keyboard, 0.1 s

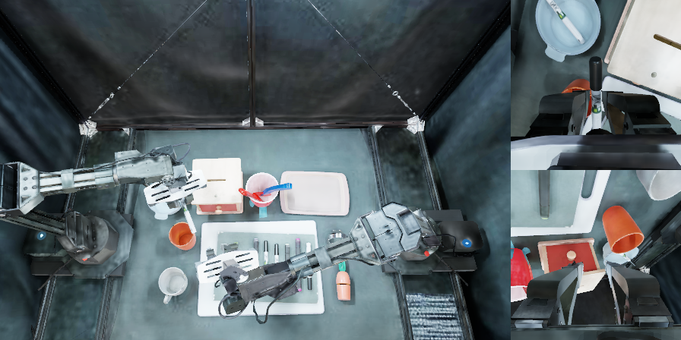R -104 899 190, -38 78 50, -92 -28 -27, 21. L -200 882 313, -3 100 7, 92 0 38, 12. Camera 1061, 0 91 42, 100 0 0

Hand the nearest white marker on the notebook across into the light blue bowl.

R> d10 f5 s4 k1 e1 l1 x1 L> a13 f1 w7 i1 q3 j1 x12
